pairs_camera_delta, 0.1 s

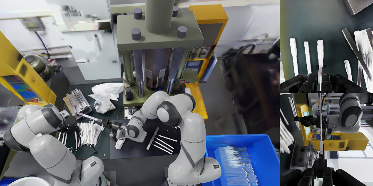R -292 204 1223, -93 -28 23, -4 -55 -84, 16. L -586 318 1350, 3 65 76, 100 -7 1, 8. Camera 1327, -2 -53 -85

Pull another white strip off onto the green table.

R: position x=+0 y=+0 z=+0 grip=-16 | L: position x=-8 y=+2 z=+12 rotation rx=+0.1 ry=-0.8 rz=+1.2 grip=-6
